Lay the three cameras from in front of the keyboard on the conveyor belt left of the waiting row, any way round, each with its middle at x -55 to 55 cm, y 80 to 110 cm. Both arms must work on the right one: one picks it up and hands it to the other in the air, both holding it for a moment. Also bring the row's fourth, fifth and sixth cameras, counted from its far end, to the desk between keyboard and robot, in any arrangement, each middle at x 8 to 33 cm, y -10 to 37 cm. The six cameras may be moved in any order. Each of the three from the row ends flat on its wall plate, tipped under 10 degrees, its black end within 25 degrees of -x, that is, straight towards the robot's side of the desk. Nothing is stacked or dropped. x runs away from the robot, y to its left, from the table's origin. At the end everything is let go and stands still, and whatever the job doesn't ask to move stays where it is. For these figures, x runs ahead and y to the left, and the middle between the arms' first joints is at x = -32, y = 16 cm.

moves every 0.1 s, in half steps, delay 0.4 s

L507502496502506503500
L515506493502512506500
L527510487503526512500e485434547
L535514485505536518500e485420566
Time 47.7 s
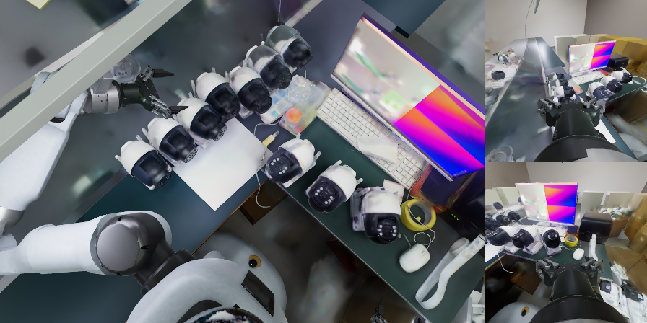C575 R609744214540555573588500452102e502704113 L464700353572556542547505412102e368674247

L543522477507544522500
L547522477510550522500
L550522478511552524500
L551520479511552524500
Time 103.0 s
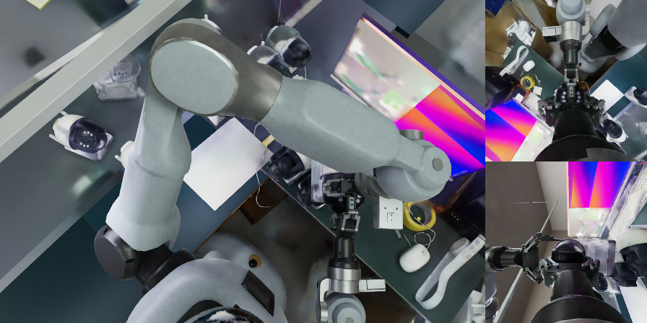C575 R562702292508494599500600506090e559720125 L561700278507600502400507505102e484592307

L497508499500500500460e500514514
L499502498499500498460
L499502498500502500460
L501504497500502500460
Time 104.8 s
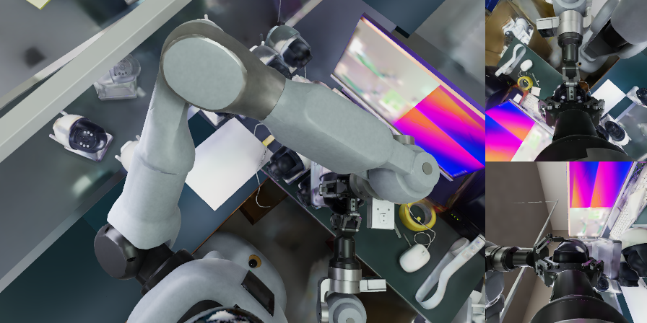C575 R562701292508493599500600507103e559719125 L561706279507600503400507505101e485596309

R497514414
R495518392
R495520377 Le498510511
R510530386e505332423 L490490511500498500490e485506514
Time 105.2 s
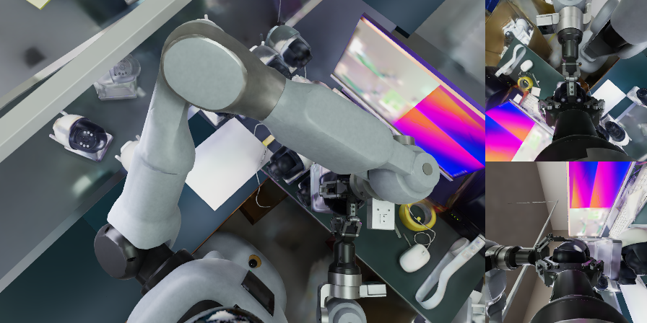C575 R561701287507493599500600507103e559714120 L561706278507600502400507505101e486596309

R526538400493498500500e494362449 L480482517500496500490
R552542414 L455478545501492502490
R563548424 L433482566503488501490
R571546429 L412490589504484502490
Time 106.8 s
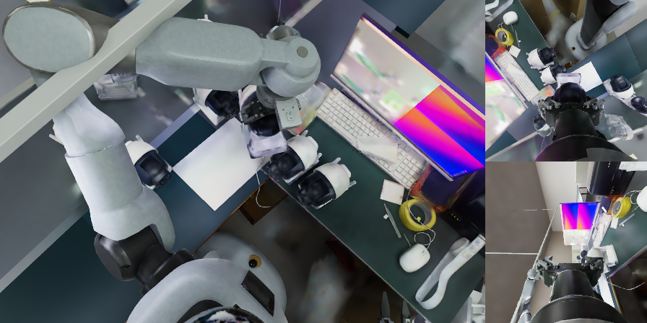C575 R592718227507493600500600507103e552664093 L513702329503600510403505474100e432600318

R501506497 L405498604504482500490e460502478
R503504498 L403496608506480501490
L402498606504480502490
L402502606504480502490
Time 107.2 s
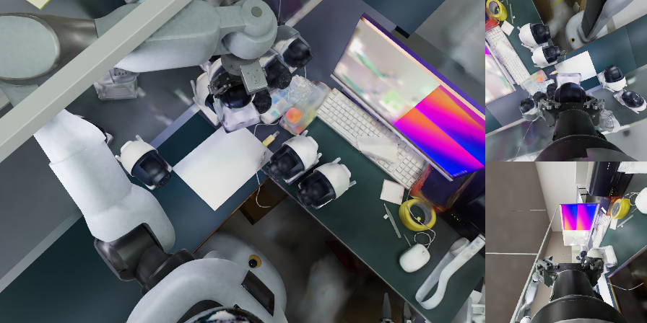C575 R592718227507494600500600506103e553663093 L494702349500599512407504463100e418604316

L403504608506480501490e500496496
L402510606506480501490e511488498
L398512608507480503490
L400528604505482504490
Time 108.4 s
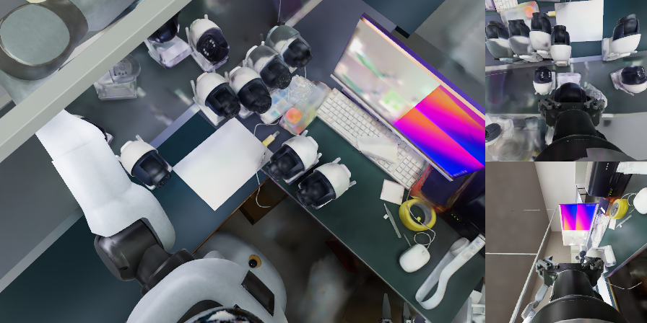C575 R593719226507494600500600506103e556661093 L440717408493598517424506435100e417615322

L435566558505492504490
L458556539503494505490
L477552524
L498546504
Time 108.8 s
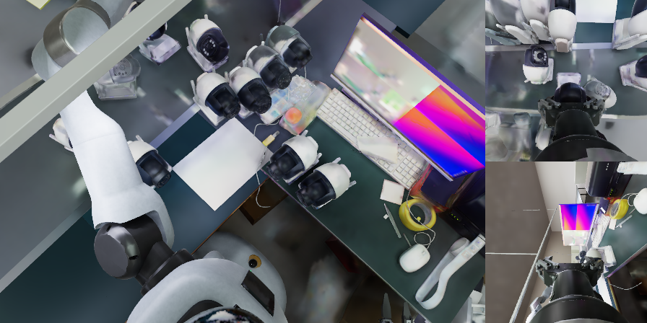C575 R593719226507494600500600506103e556661093 L427736423492598517429506430100e425629332

L506544491e490514499
L522534474e479492492
L535528461
L543520460
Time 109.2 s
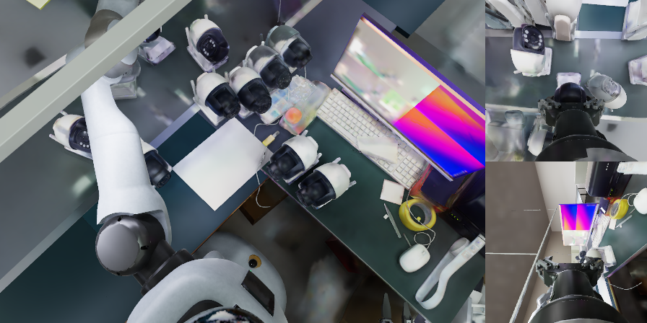C575 R593719226507494600500600506103e556661093 L421748429490598518431507428100e432641337

L541522457
L537526457
L535528458
L533530460
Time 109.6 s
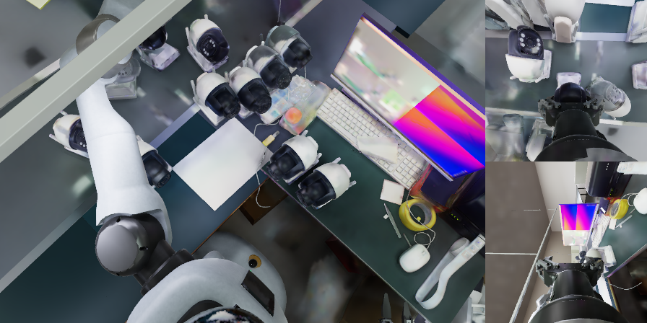C575 R593719226507494600500600506103e556661093 L425754425490598519432507427100e429640336

L533532460
L532538458
L529540460
L524538463
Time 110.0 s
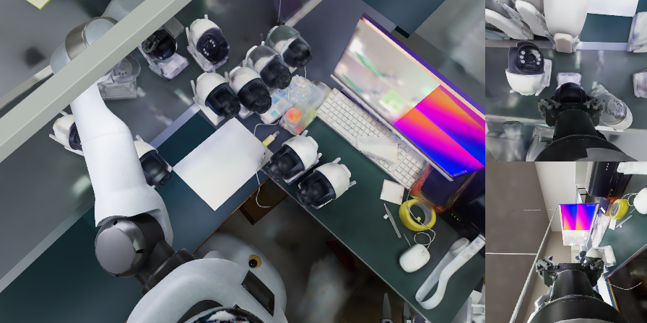C575 R593719226507494600500600506103e556661093 L433758418490598519432507427100e427637335

L522538467
L517534470
L513528475
L505518485498500501514
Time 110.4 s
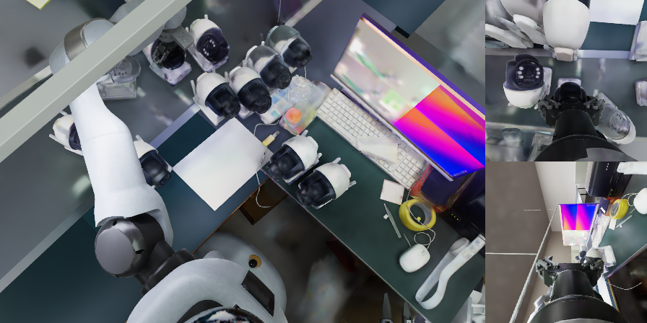C575 R593719226507494600500600506103e556661093 L440764412490598519432507427101e427636335

L501508490
L497504495
L497504495
L497504495
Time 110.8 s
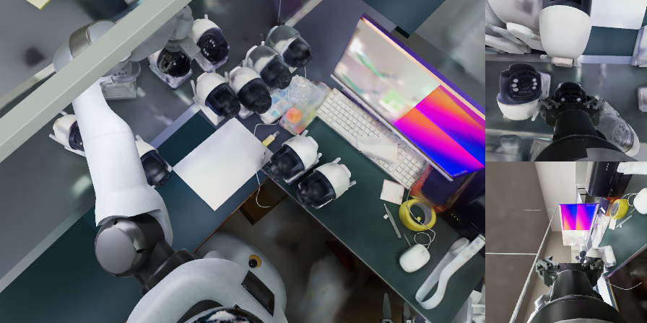C575 R593719226507494600500600506103e556661093 L444769408490598519432507427101e428637335

L497504495
L497504495
L498502497
L498502497
L498502497
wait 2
L500488496
L502472496
L508446497
L512430497
L513410499
L510398501
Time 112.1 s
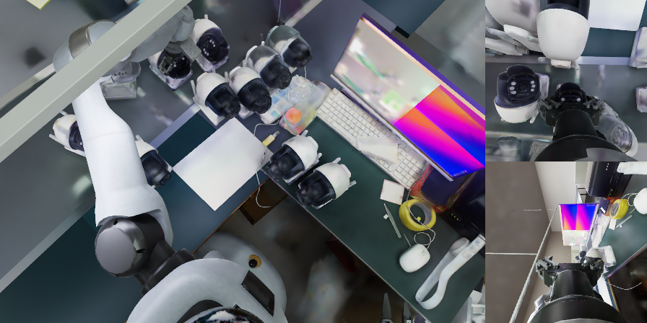C575 R593719226507494600500600506103e556661093 L444768406489598518431506428102e428636335

L524412482507504488500
L538430459511506481500e392496443
L551464424511510472500e365534427
L554486439507510477500
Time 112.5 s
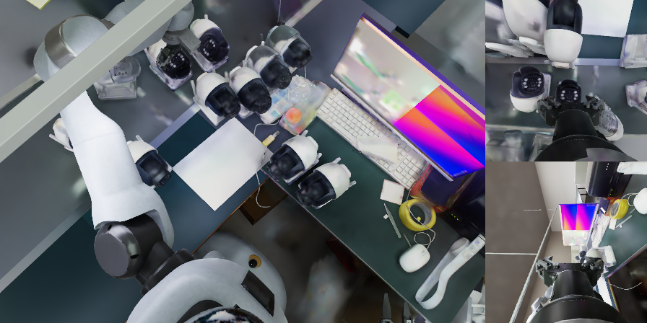C575 R593719226507494600500600506103e556661093 L445753405489598517431505427102e421630330

L561496432507510474500
L545490455509506480500
L557502426512510474500
L570504405518514465500
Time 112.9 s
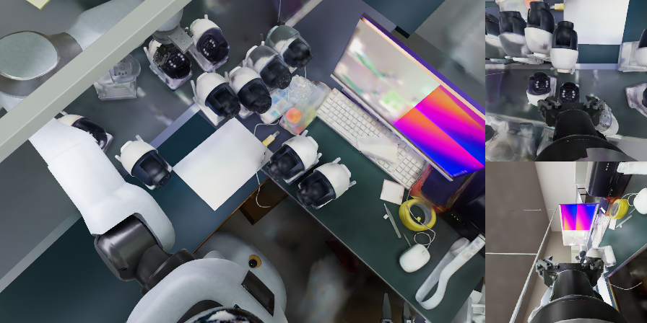C575 R593719226507494600500600506103e556661093 L450741397501597524430518431102e402629319

L564510392514514467500
L558516398509512470500
L544510431508508479500
L529508453505506485500
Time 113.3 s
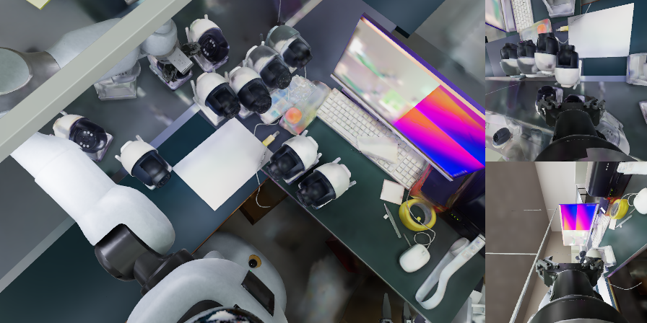C575 R593719226507494600500600506103e556661093 L461741385520592532431537438102e394625311

L517500482505504492500
L504498495
L502492506
L503494508
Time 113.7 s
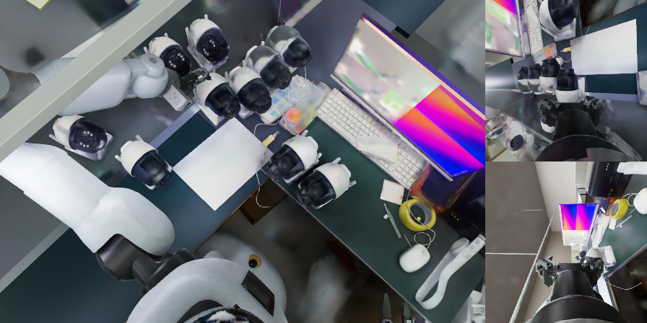C575 R593719226507494600500600506103e556661093 L470743368539585536435553446102e391617302

L504494507
L503494505
L503494505
L502498503
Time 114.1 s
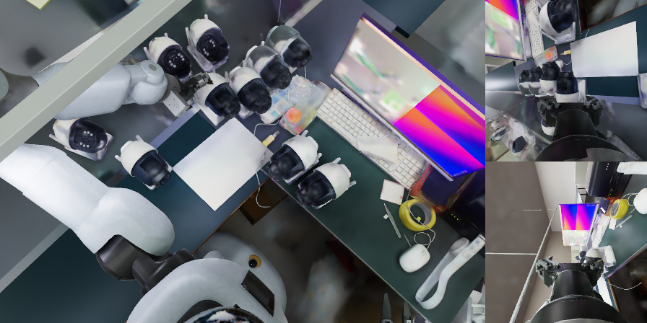C575 R593719226507494600500600506103e556661093 L471744366541584536435555447102e391616302

hold
hold
hold
hold
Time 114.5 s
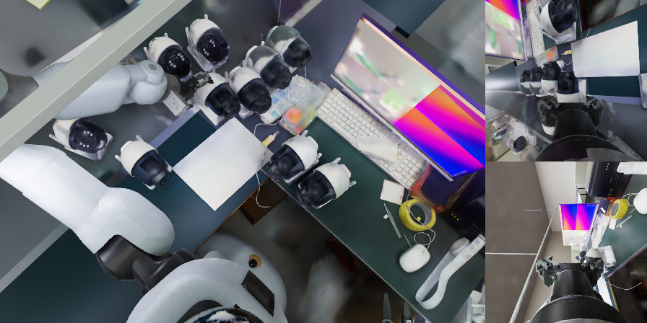C575 R593719226507494600500600506103e556661093 L472743367541583537435555447102e391617302

L510514505500498500500
L518528510500496500500
L533554510498494501500
L541570516500492500500
L542572514
L533564514
L521548515
L513538513
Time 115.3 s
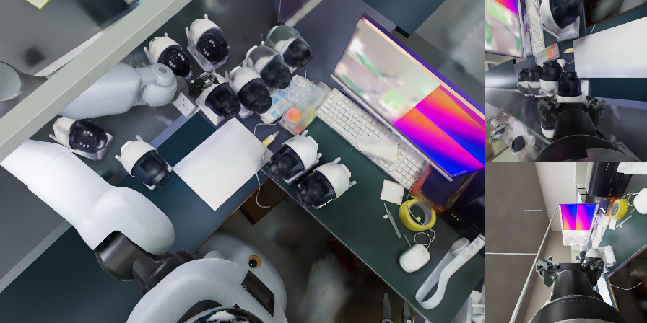C575 R593719226507494600500600506103e556661093 L477751369540583539437556446102e391626307

L507530515
L508530512
L507528515
L506526513
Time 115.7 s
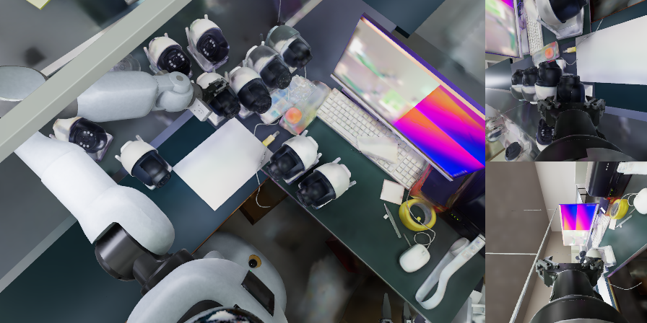C575 R593719226507494600500600506103e556661093 L484762372540583539438556445102e391642314

L503516508498498501460
L499506503498498501460
L498504501500500500460
L497504499500500500460
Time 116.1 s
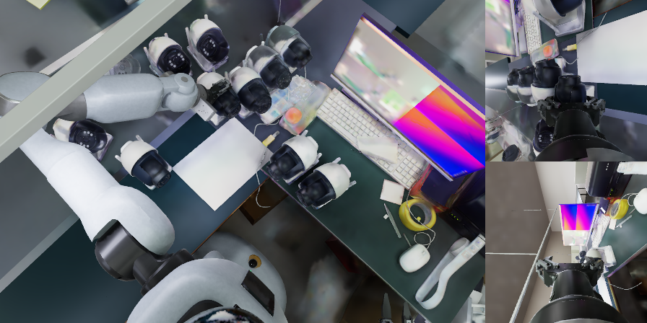C575 R593719226507494600500600506103e556661093 L486768374540583539438556445102e392650315

L497504499500500500460
L493494497
L491484494
L489468490
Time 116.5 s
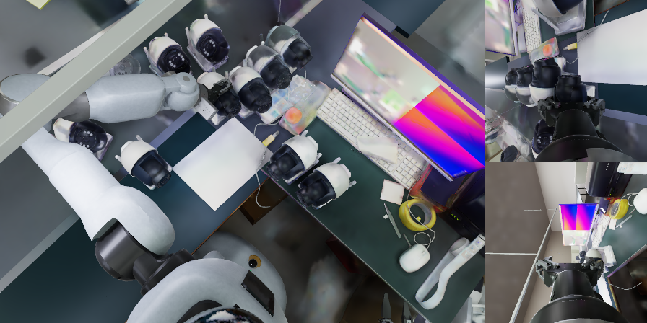C575 R593719226507494600500600506103e556661093 L486769375539583539438555444102e392652316

L491456489
L489444486
L489434486
L494444490e506428484
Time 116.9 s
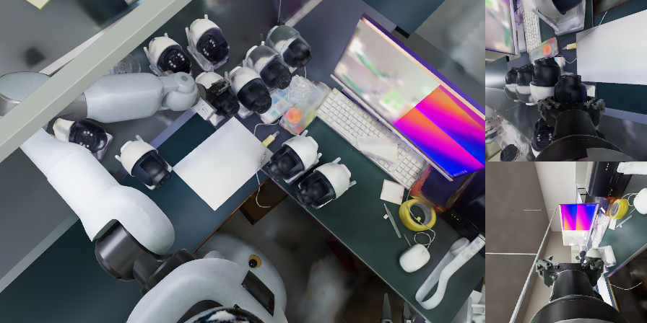C575 R593719226507494600500600506103e556661093 L485767374539583539439555444101e392648315

L496460491e507446488
L500482493
L502492496
L503496501
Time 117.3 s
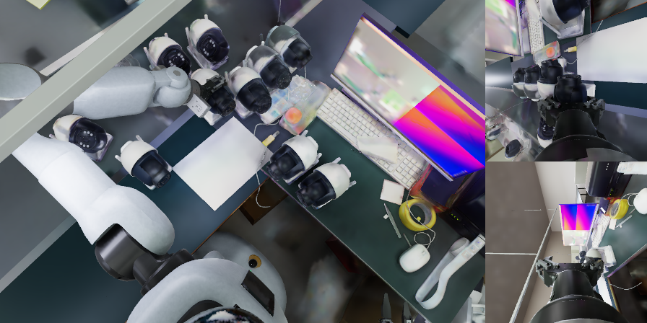C575 R593719226507494600500600506103e556661093 L482756372539583539439555444101e391636313

L503496501
L503496501
L503496501
L501496502
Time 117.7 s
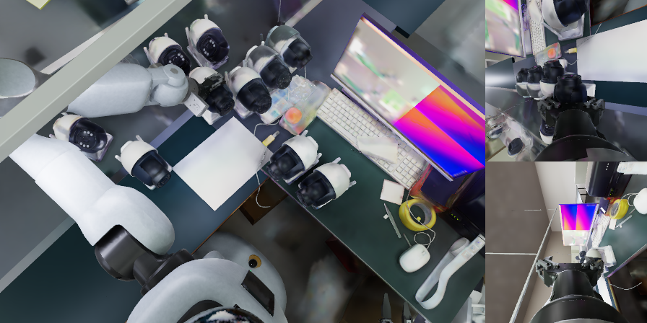C575 R593719226507494600500600506103e556661093 L481753371539583539438555444101e392631311

hold
hold
hold
hold
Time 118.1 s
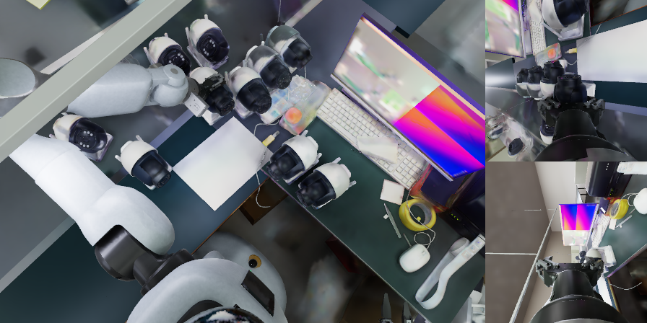C575 R593719226507494600500600506103e556661093 L481753371539583539438555444101e392630311

L500484500
L500466500
L501430502
L504404500
L513378499502504499490
L521370489
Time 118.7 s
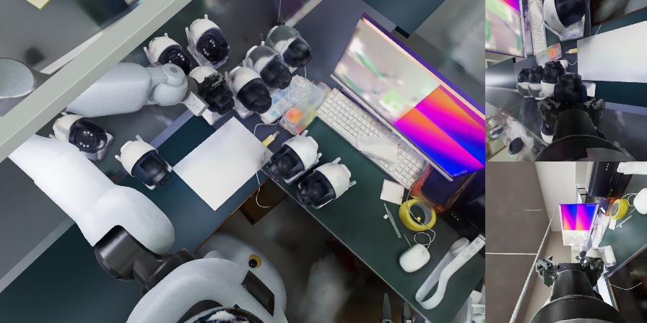C575 R593719226507494600500600506103e556661093 L481751371539583539438555444101e392628310

L543374475502512499490e507436455
L564384459502518499490e509450466
L583418437501524502490
L598440427500528500490
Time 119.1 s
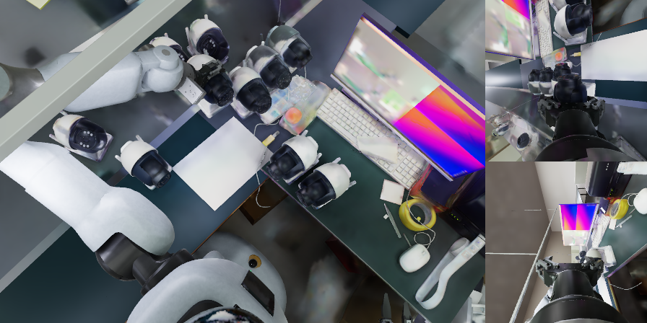C575 R593719226507494600500600506103e556661093 L482731370539584538438555444101e392617303

L608470417500532500490
L610488415500534500490
L610500413498534501490
L611500414500532500490
